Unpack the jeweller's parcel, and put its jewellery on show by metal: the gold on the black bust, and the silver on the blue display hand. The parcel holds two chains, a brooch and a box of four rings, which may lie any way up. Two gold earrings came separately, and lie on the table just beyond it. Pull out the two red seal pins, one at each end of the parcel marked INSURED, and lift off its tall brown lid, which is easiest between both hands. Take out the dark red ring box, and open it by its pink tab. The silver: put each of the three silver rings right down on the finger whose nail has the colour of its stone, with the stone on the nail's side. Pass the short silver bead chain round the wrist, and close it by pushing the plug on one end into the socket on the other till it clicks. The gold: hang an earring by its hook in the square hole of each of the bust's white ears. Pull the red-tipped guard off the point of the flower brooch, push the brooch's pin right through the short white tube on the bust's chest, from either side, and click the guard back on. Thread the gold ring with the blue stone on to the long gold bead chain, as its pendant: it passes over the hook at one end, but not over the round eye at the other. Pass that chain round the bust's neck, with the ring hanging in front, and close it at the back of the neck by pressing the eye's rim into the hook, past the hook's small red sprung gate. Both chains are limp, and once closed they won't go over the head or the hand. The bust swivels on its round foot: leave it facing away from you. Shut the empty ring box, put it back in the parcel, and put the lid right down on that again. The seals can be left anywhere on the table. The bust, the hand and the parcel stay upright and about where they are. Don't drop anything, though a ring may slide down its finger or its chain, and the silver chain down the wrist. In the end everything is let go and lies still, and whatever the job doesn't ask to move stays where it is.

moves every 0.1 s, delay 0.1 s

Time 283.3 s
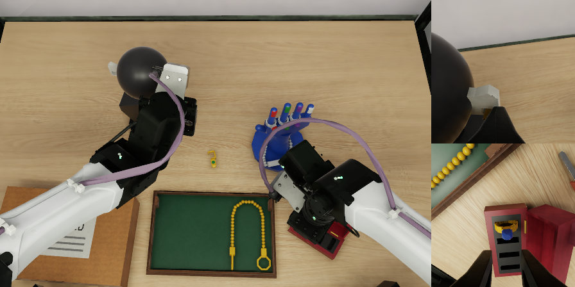C566 R548699298502600503562497578024 L486665358514541590599502483000

L498487513502489498500
L497487512502490498500
L497487511502491498500
L498487513502491498500
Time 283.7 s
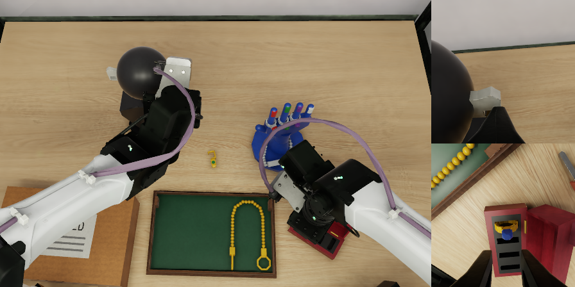C566 R548699298502600503562497578024 L486665360509540591599502489000

L499487513503492498500
L498487510503493498500
L498487507503495498500
L498487505502496498500
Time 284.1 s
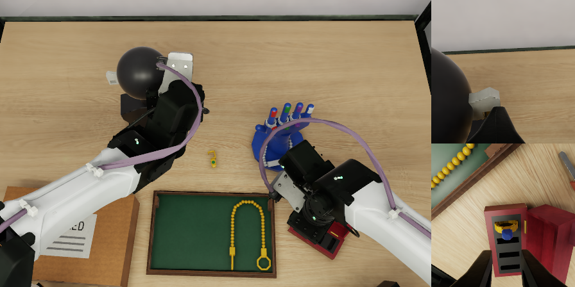C566 R548699298502600503562497578024 L486665363504540591600502494000

L498487504502497498500
L499487504502497498500
L499488504502497498500
L499489504502497499500
